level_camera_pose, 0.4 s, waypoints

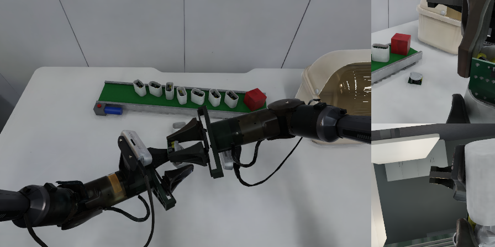R -22 422 239, -96 25 -14, 11 -12 -99, 38. L -10 468 233, 84 20 50, 53 -18 -83, 47. Camera 677, 0 82 58, 100 0 0
R495605310404525486511488401038 L497617308584520550553482417047

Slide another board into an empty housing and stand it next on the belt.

R495607308405525484516499401000 L497617308584520550553482417002
